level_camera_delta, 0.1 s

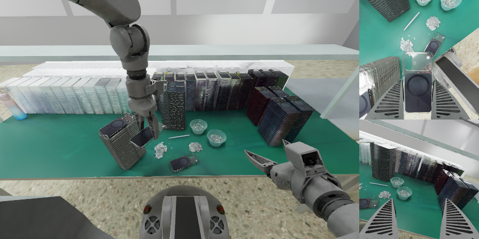R 298 396 331, 3 40 92, 95 -30 10, 119. L -128 412 427, 0 100 0, 80 0 -60, 73. Base. Camera 688, 0 63 78, 100 0 0

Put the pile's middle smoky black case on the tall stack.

R500500500 L491491498501497500495
